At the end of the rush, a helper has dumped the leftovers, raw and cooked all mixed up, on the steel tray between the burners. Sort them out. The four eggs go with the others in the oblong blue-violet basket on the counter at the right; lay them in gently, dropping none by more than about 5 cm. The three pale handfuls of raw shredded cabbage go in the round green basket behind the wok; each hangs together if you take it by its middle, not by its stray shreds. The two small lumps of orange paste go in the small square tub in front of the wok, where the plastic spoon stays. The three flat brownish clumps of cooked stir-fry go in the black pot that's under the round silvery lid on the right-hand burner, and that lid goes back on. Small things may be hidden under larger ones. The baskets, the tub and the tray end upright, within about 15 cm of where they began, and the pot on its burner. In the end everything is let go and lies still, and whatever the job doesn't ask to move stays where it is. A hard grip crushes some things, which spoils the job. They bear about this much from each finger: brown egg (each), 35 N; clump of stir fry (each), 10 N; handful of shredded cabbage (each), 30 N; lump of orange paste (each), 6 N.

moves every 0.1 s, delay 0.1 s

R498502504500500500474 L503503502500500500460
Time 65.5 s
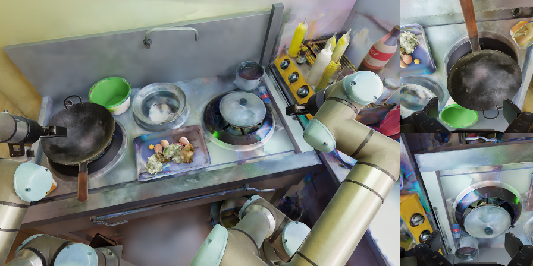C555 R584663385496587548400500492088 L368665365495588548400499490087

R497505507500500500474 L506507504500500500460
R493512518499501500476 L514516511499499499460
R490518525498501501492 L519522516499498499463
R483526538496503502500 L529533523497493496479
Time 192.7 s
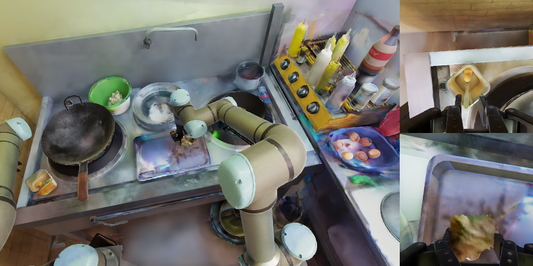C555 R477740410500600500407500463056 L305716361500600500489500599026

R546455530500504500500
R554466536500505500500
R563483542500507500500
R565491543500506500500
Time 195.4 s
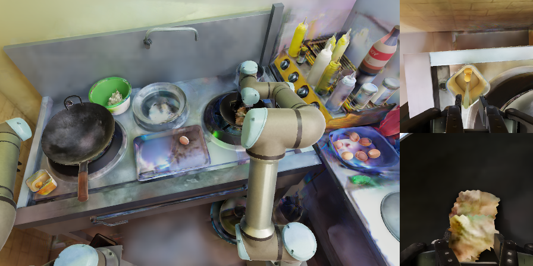C555 R550756461500600500401500484056 L305716361500600500489500599026

hold
R500501500500500500512
R500501500500500500512
R500500500500500500511
hold
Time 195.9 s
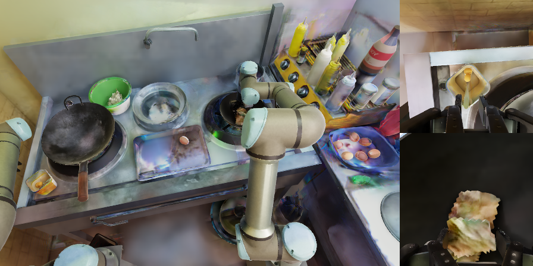C555 R550756461500600500401500484068 L305716361500600500489500599026

R500494500
R500489500
R500474501
R500462502
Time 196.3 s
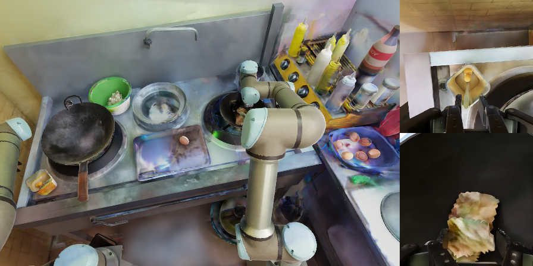C555 R550753460500600499401500484068 L305716361500600500489500599026

R494448499
R488443495
R470446487501497500486
R458454481501495500486
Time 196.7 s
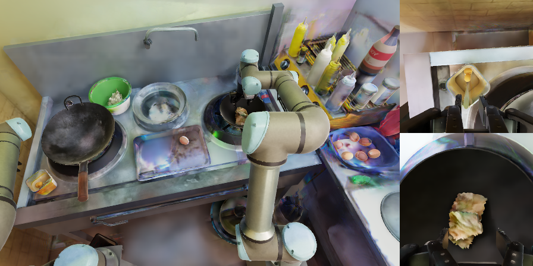C555 R546735459500600499401500484067 L305716361500600500489500599026

R442469473500488500487
R437479469500484500500
R431490467500478500500
R431494467501476500500
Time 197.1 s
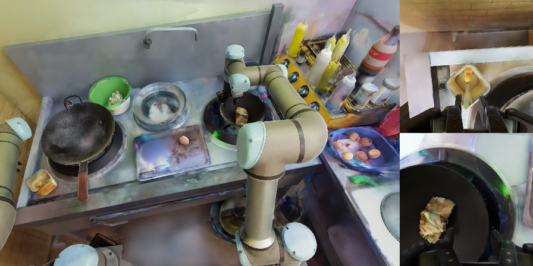C555 R524727448500600499406500466054 L305716361500600500489500599026

R430500467501473500500
R430503466500472500500
R431509467500473500500
R432513467500475500500
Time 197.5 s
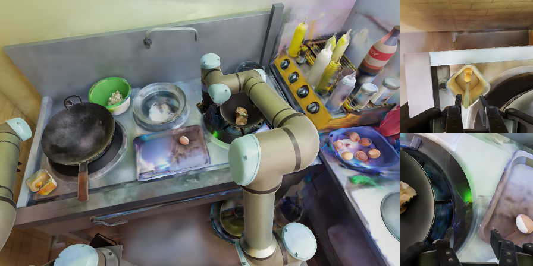C555 R499728435500600500423500436054 L305716361500600500489500599026

R437523469500480500500
R441527471500483500500
R453528477500489500500
R462526482500493500500
